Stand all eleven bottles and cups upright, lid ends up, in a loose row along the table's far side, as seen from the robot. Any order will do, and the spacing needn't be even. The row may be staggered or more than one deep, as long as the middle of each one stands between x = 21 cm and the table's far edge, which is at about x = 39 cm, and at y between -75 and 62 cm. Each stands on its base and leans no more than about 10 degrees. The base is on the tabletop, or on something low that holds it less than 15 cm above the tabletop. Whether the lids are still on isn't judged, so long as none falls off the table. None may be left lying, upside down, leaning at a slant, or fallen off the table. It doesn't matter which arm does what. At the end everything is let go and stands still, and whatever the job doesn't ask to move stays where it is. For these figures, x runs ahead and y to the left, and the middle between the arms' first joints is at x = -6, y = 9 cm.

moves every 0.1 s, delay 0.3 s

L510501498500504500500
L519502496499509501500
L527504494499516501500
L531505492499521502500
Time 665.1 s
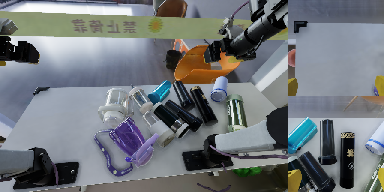C548 R574561353494588547599500513095 L399560335496588548599498512094

L530506491500524501500
L532506491500527501500
L532507491500528500500
L533506491500530500500
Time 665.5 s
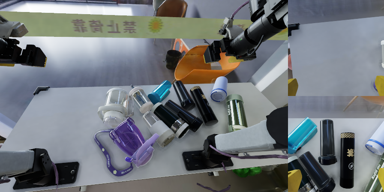C548 R574561353494588547599500513095 L406562334503588547600500495094

L534507490500530500500
L535507488501530500500
L537508486501530499500
L538507485501530499500
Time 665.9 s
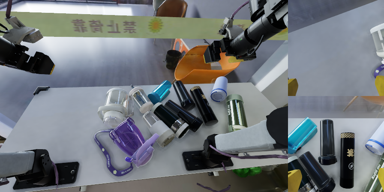C548 R574561353494588547599500513095 L416565333515588544594501466094

L539507485501530499500
L540508485500530499500
L538508484500529499461
L537507484500528499461
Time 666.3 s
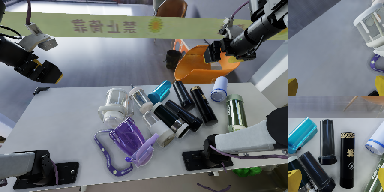C548 R574561353494588547599500513095 L425567330525588540583502444094

L535507483500528499480
L533506483500528499500
L531506483500529499500
L530507483499529499500
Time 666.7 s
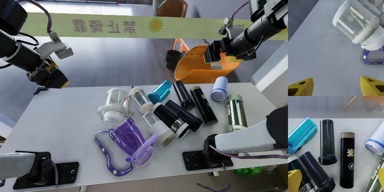C548 R574561353494588547599500513095 L436570327534589531564503423056

L530509483498529499500
L530510482498529499500
L528509481498527499500
L525508482498524498500
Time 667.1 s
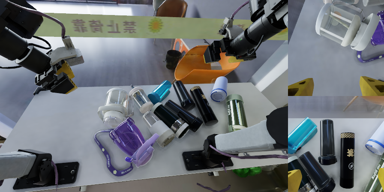C548 R574561353494588547599500513095 L444571324540589523540506409056

L521508483498521498500
L514506486497515498500
L512507488497511498500
L511506490497509498500
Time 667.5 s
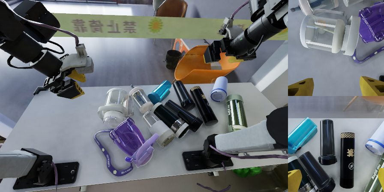C548 R574561353494588547599500513095 L451573321544589514517507402056

L512507490497509498500
L512507491497508497500
L512507491497508497500
L512507491497508497500
